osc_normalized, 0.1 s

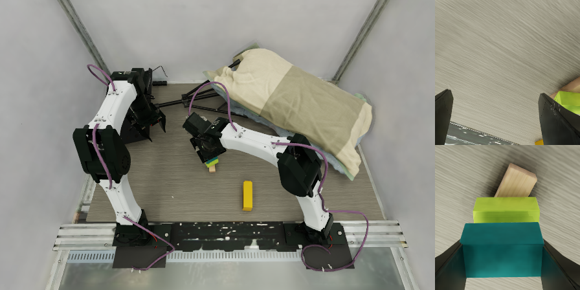R 279 61 78, 33 18 -93, 50 -87 0, 50. L 348 266 145, -1 0 -100, 63 -77 0, 62. Camera -111 12 854, 49 2 -87, -1 -100 -3

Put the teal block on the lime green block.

[0.000, -0.001, -0.020, 0.000, 0.000, 0.000, 0.12, 0.000, 0.000, 0.000, 0.000, 0.000, 0.000, -0.43]
